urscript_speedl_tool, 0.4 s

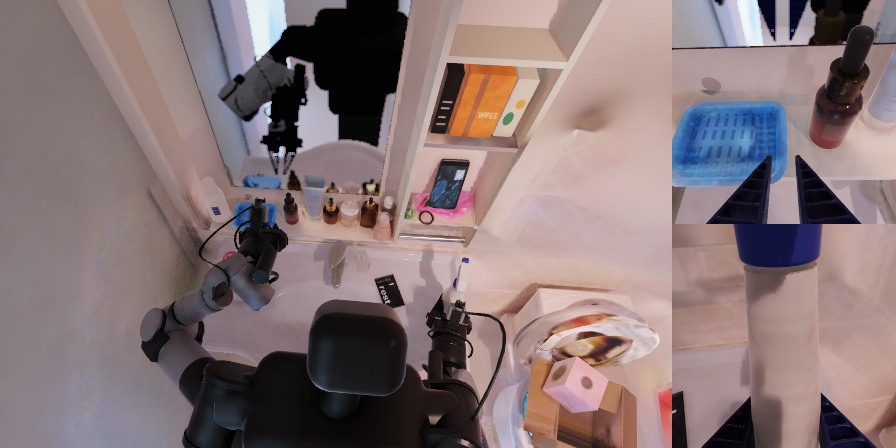R 344 1118 452, 21 22 95, 98 0 -22, 41. L -172 954 597, 6 49 87, 100 0 -7, 21. Camera 1238, 1 85 53, 100 -1 0

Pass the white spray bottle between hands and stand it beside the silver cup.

speedl(in_tool([0.000, 0.000, 0.000, 0.00, 0.00, 0.00]), a=5) # right
rq_move(206) # right
speedl(in_tool([0.000, 0.000, 0.000, 0.00, 0.00, 0.00]), a=5) # left
rq_move(200) # left
